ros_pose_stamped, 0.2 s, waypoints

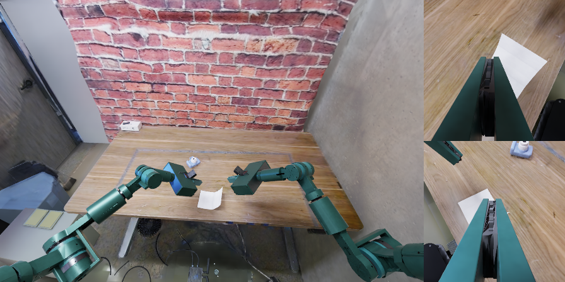R 555 -85 220, 43 56 -70, 79 -61 0, 0. L 580 61 162, 36 -61 -70, -86 -51 0, 0. Base. Camera 60 -1 879, 75 0 -66, 0 -100 0
right_pose: {position: {x: 0.5553, y: -0.0853, z: 0.2195}, orientation: {x: -0.828, y: -0.408, z: -0.345, w: 0.170}}
right_gripper: {position: 0.0000}
left_pose: {position: {x: 0.5804, y: 0.0614, z: 0.1616}, orientation: {x: 0.803, y: -0.456, z: 0.334, w: 0.190}}
left_gripper: {position: 0.0000}
base: {forward: 0.0000, left: 0.0000, turn_left: 0.000}

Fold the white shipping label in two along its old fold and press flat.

left_pose: {position: {x: 0.5801, y: 0.0608, z: 0.1617}, orientation: {x: 0.803, y: -0.456, z: 0.334, w: 0.190}}
base: {forward: -0.0003, left: 0.0001, turn_left: 0.000}
